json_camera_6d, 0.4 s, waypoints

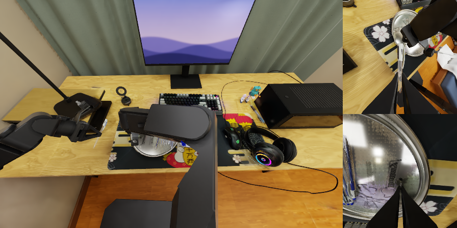R -161 99 639, 1 58 82, -100 8 -4, 4. L -301 82 502, 55 33 77, 76 19 -63, 7. Base. Camera 594, 0 -58 -81
{"right": {"position": [-0.161, 0.099, 0.639], "rotation": [0.088, 0.814, -0.574, -0.996, 0.076, -0.045], "gripper": 0.004}, "left": {"position": [-0.301, 0.082, 0.502], "rotation": [0.350, -0.926, 0.145, 0.757, 0.188, -0.626], "gripper": 0.007}, "base": [0.000, 0.000, 0.000]}

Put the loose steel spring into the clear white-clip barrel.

{"right": {"position": [-0.159, 0.094, 0.625], "rotation": [0.085, 0.799, -0.595, -0.996, 0.077, -0.039], "gripper": 0.002}, "left": {"position": [-0.302, 0.082, 0.502], "rotation": [0.350, -0.926, 0.145, 0.757, 0.188, -0.626], "gripper": 0.000}, "base": [0.000, 0.000, 0.000]}
